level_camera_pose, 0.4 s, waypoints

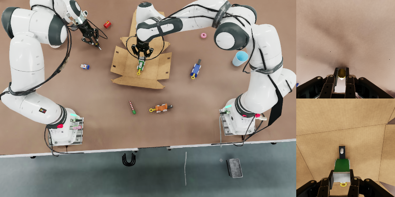R -56 1077 619, -8 94 -34, 97 0 -24, 38. L -378 1122 763, 35 87 -36, 72 0 70, 20. Camera 1139, -1 95 31, 100 1 0
R486769405492594466597500476038 L406781441535587464572500570020

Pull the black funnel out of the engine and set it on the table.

R486769405492594466597500476000 L405780440535587464571500570035
